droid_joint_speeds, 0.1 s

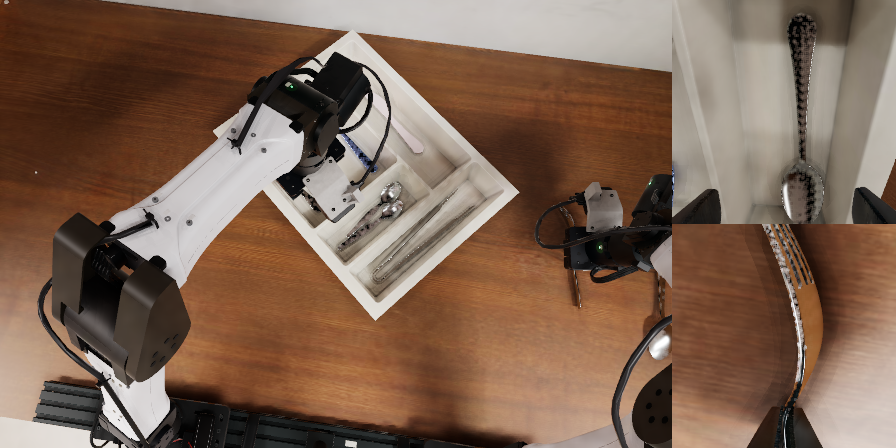R joints -22 115 71 -36 -6 -30, 370 -379 14, 19 4 -98, 14 -99 -1, 4. L joints -26 120 103 -66 -11 105, 406 94 113, 17 12 -98, -77 64 -5, 54. Camera 152 6 747, 26 4 -96, 15 -99 0

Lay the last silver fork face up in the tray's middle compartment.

[0.00, 0.00, 0.00, 0.00, 0.00, 0.00, 1.00, -0.20, -0.49, -0.56, 0.46, 0.01, -0.03, 0.42]
